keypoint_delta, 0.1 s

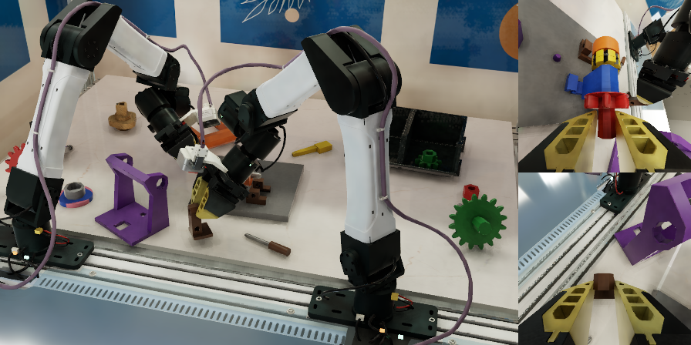R -108 689 1001, -66 71 -26, -36 1 93, 24. L -123 687 1148, 58 52 -63, -15 -69 -71, 20. Camera 756, 0 52 85, 100 0 0

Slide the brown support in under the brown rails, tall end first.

R501480498492500524509499479 L500500500503514514497486486
